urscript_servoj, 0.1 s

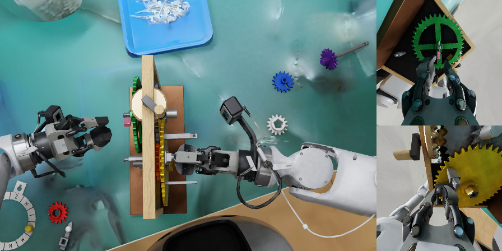R joints -70 -40 26 -102 35 -25 13, 308 1 200, 40 92 2, 0 2 -100, 15. L joints 43 -53 -24 -52 -67 10 -70, 421 130 150, 6 -97 -22, 69 -12 72, 17. Camera 233 5 946, 17 -5 -98, -30 -96 0
servoj([-1.2196, -0.7001, 0.4606, -1.7869, 0.6067, -0.4430, 0.2311]) # right
rq_move(223) # right
servoj([0.7539, -0.9186, -0.4238, -0.9065, -1.1701, 0.1798, -1.2200]) # left
rq_move(219) # left

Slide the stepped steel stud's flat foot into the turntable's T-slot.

servoj([-1.2197, -0.7112, 0.4585, -1.7685, 0.6018, -0.4512, 0.2367]) # right
rq_move(255) # right
